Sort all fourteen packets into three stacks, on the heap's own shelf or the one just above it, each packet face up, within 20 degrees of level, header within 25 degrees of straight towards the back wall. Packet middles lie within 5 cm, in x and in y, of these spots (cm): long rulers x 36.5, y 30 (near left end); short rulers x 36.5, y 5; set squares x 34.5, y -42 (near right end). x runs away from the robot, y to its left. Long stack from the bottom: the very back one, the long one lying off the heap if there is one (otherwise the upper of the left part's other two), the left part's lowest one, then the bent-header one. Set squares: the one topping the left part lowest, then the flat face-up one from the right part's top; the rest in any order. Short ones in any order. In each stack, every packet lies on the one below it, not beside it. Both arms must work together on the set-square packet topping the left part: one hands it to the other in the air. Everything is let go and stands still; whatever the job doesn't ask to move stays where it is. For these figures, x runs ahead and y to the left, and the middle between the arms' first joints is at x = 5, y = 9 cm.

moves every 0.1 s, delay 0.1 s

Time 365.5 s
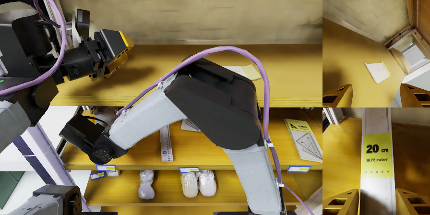C541 R457618356486554583598499518034 L480545351580502560539423450046

R495517502494499499490
R495517502493499499490
R495518501493499498490
R496519501492499498490
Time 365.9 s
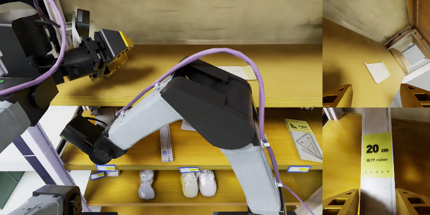C541 R456620356485555582598499518034 L480545351580502560539423450046

R498519499492499497490
R499520499491500497490
R499520499490500497490
R499518499491500497490
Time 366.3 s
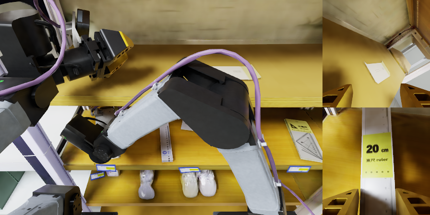C541 R456622356485558580598500518034 L480545351580502560539423450046

R500516499493500497490
R500514499494499497490
R500514499495499497490
R499513500495499497490
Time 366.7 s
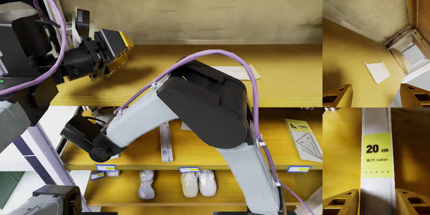C541 R456623356485560578598500518034 L480545351580502560539423450046

R500513500495500497490
R500511500496500497490
R501507499497500498490
R500503499
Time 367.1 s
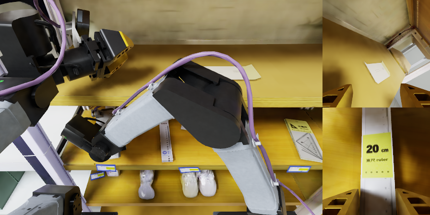C541 R456626357487563576598498518034 L480545351580502560539423450046

hold
hold
hold
hold
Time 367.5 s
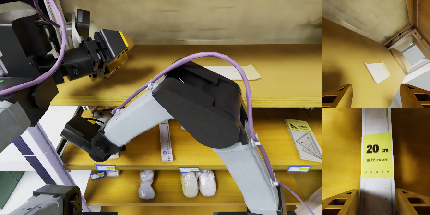C541 R456627356487564575598498519034 L480545351580502560539423450046

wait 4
R500500500
R500502500
R500503500
R500503500
hold
hold
hold
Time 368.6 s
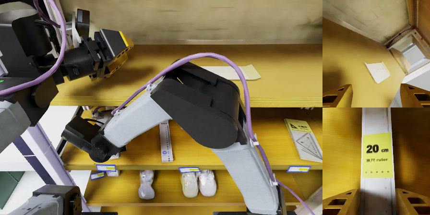C541 R456627356487565575598498518034 L480545351580502560539423450046

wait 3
R500500500501500501517
R500501500501500501517
R501501500501500500513
R502502500
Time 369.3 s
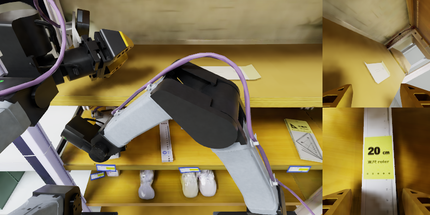C541 R455627356486564576598499518049 L480545351580502560539423450046

R503503499
R503503499
R503496499
R502488498502500499500
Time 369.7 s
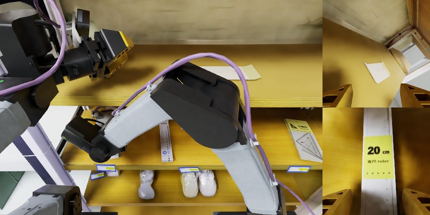C541 R455627356486564576598499518050 L480545351580502560539423450046

R503480495504500500500
R503473493505500500500
R504467489505500501500
R502459484506499502500
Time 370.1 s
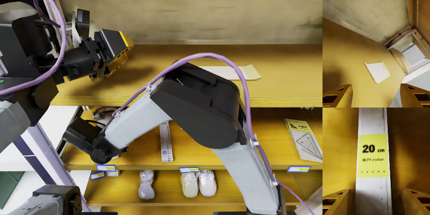C541 R457628356488563577598497518050 L480545351580502560539423450046

R503456480506500503500
R504457479506500503500
R505467486505501502500
R507475492503501501500
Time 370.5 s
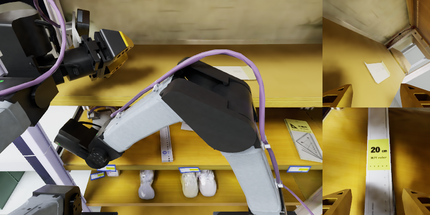C541 R456620351485559579598498519050 L480545351580502560539423450046

R509479489507503507536
R511478482512505513536
R511474479515506519519
R505466482517507525500
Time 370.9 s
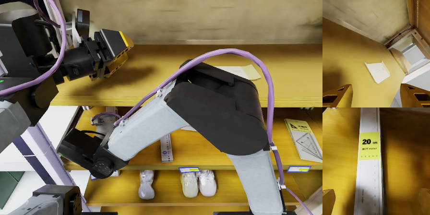C541 R460622346487555583598497517085 L480545351580502560539423450046

R508460493518510529500
R512458500518512531500
R519460511517515530500
R523461520516517529500
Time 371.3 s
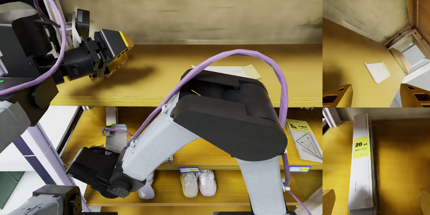C541 R466620343485539591599512511085 L480545351580502560539423450046

R526464528513516523500
R529467534510516518500
R530469535508515514500
R532474526506512508500
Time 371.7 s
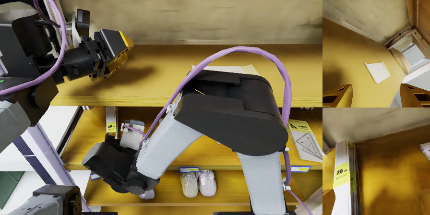C541 R475617351494528596596527498085 L480545351580502560539423450046

R536479517504509502500
R538482512502507498500
R540483507502505495500
R542485503501504493500
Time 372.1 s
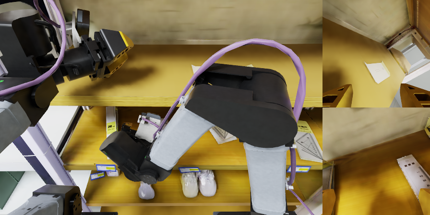C541 R487616357504526596596527488085 L480545351580502560539423450046

R542487499501504492500
R541486497501504492500
R541486496501504493500
R543487495500504492500
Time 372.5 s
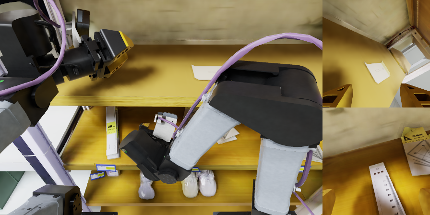C541 R501616357511527596597518484085 L480545351580502560539423450046

R544490497499504492500
R545493498498504492500
R544497498497503491500
R537505506492501492500
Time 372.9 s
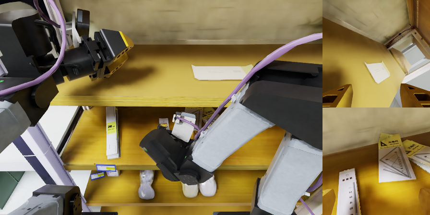C541 R517615355519527595597510478085 L480545351580502560539423450046

R527511515487498494500
R514511517487496497500
R501512517486493500500
R492511516487491502500
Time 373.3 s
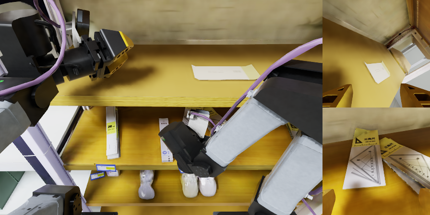C541 R529619359526535590596500472085 L480545351580502560539423450046

R489510517488491503500
R487507516490492502500
R486507514490492501500
R487506512491492501500
